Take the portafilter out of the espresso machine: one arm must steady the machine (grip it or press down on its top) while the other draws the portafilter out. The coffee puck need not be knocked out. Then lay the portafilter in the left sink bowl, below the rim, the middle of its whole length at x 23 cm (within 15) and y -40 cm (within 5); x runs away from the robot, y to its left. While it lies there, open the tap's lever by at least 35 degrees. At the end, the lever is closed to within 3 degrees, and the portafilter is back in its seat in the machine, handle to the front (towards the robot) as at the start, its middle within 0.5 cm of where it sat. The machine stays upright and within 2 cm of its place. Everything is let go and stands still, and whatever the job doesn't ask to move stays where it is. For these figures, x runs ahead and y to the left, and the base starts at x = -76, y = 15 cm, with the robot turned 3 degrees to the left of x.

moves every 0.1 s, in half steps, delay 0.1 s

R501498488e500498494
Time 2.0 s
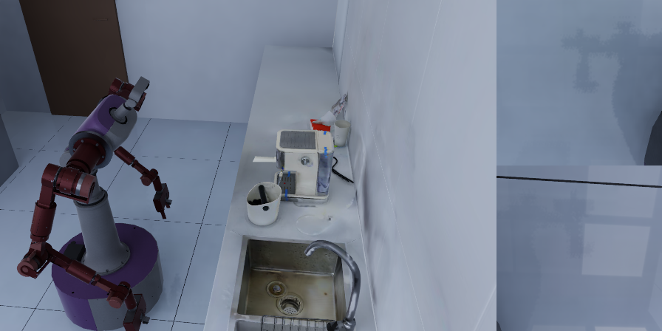C535 R370950558512599497494498400092e283824560 L367947765514599500491501400092e284816774

R507486457498506496500e495494480
R510472411496512494500e489486459 L496498502
R515454367493514490500e486478437
R527430332491516487500e485468417
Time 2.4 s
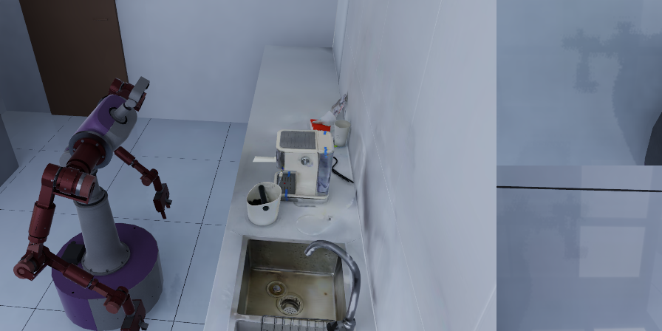C535 R372943535516598491486494401092e282820549 L367947765514599500492501400092e284816774

R539402305489516483500e485456399
R554372288487516479500e489442387
R574338285486514475500e494428376
R597302297488508471500e502414372
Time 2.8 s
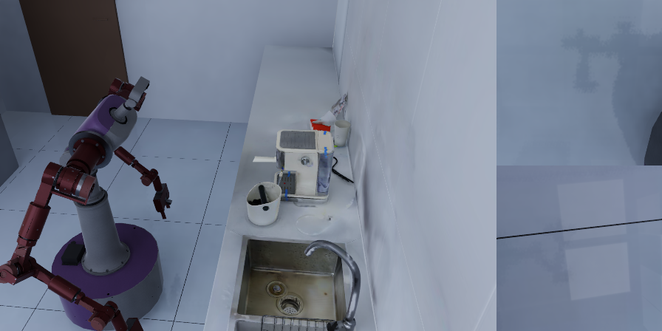C535 R386912490531593480474488404092e281806525 L367947765514599500492501400092e284816774

R619268322488502467500e512398371
R639242361488494465500e524384374
R657222412490486465500e538374379
R666212471494478466500e551364390
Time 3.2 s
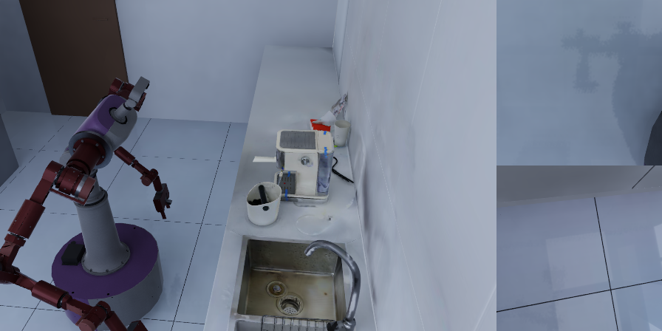C535 R417856463555580476476488404092e287782500 L367947765514599500491501400092e284816774

R668216531496470468500e566358403
R663232591498464472500e577358421
R648254644502460476500e588362436
R625284686505456482500e593368453
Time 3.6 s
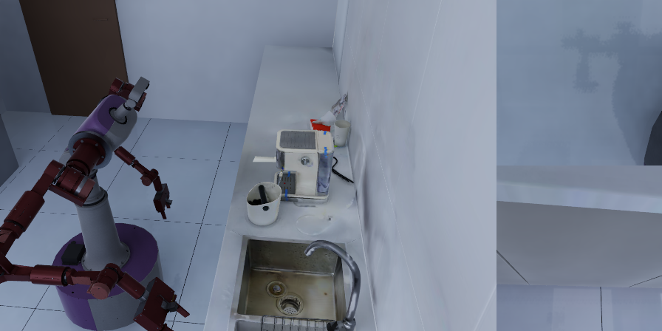C535 R446805480573568490497490401092e300756485 L368947765514599500491501400092e285816774

R598318716505454488500e600376469
R568352728508454493500e599388483
R538388728508456499500e596402495
R515414715506460502500e588416504
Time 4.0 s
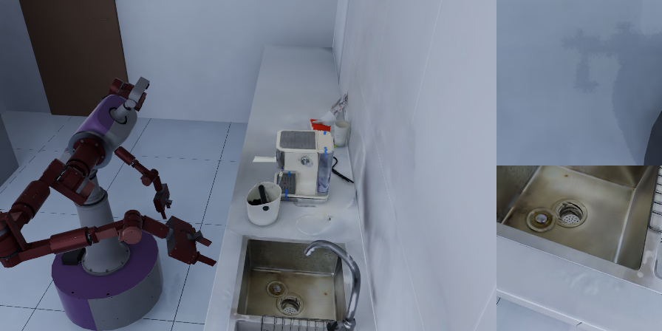C535 R463771527575564519529494405092e320732479 L368947765514599500491501400092e285816774

R497438689506464502500e575432509
R487458653506470504500e561450512
R484474611504480504500e545466511
R488488565502488502500e526480506
